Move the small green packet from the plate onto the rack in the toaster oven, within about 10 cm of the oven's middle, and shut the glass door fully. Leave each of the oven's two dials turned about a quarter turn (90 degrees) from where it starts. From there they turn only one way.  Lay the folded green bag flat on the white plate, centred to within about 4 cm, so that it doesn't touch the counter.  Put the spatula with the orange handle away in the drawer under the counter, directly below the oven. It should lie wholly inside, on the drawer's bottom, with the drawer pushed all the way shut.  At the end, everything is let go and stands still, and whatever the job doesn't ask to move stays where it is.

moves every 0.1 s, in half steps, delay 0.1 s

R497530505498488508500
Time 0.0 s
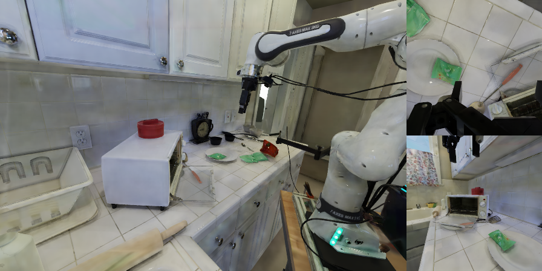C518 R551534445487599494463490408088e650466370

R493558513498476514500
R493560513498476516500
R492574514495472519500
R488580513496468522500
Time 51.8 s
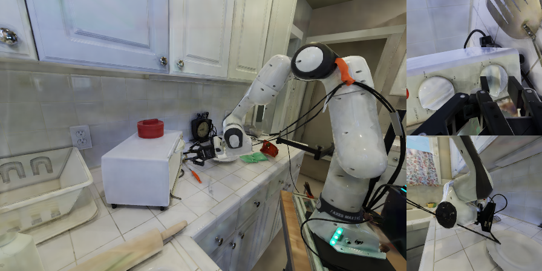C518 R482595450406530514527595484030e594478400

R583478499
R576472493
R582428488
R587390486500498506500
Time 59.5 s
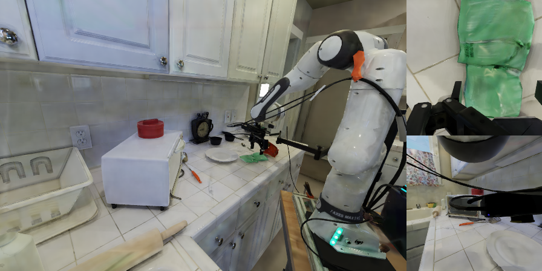C518 R593602489501600500465500594088e621468396

R506580500501506502500
R500566500501506502500
R496546501
R493524504503504505500
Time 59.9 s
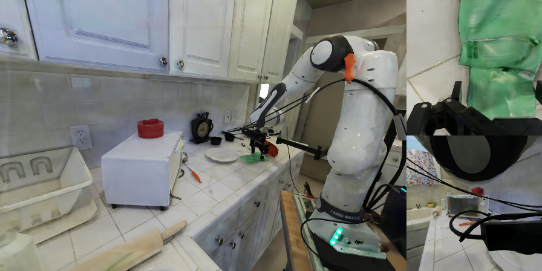C518 R595610488502600499466502594088e619470400

R492512506505504505500
R490506506505502505460
R493506502503502505460
R497508497501500502460
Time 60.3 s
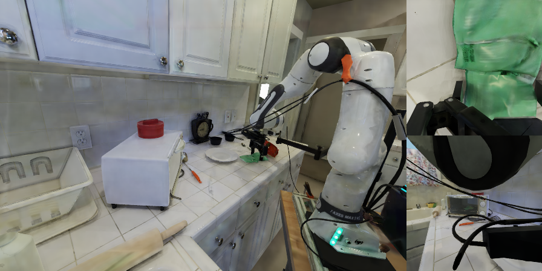C518 R595612489501600500467500595081e618471402

R499506496500500500460
R501504496500500500460
R501506496500500500460
R502514492498500499460
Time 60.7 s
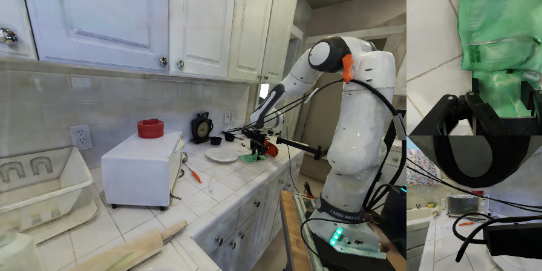C518 R594611490499600501468499595046e618470401

R504516493499500498460
R504514493499500498460
R504514493499500498460
R504512493
